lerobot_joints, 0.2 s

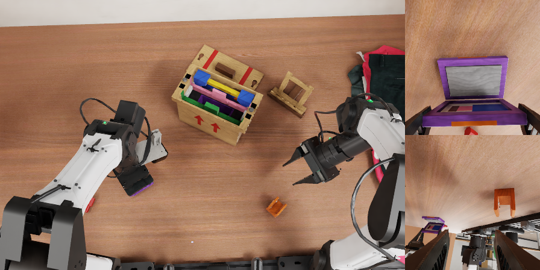R joints -12 101 59 -72 -35 43, 224 -194 91, -20 63 -75, -90 -42 -11, 45. L joints -13 92 53 -54 -5 44, 247 205 61, -1 8 -100, -84 -54 -3, 84. Camera 24 31 896, 36 -1 -93, -4 -100 0
{"right_j1.pos": -12.2, "right_j2.pos": 100.7, "right_j3.pos": 59.0, "right_j4.pos": -72.5, "right_j5.pos": -34.7, "right_j6.pos": 43.3, "right_grip.pos": 50, "left_j1.pos": -13.2, "left_j2.pos": 91.6, "left_j3.pos": 53.4, "left_j4.pos": -53.7, "left_j5.pos": -4.6, "left_j6.pos": 44.3, "left_grip.pos": 92}

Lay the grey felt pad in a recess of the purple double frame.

{"right_j1.pos": -17.2, "right_j2.pos": 103.6, "right_j3.pos": 65.3, "right_j4.pos": -75.4, "right_j5.pos": -35.9, "right_j6.pos": 34.6, "right_grip.pos": 48, "left_j1.pos": -13.8, "left_j2.pos": 92.4, "left_j3.pos": 55.3, "left_j4.pos": -55.0, "left_j5.pos": -4.4, "left_j6.pos": 37.2, "left_grip.pos": 100}
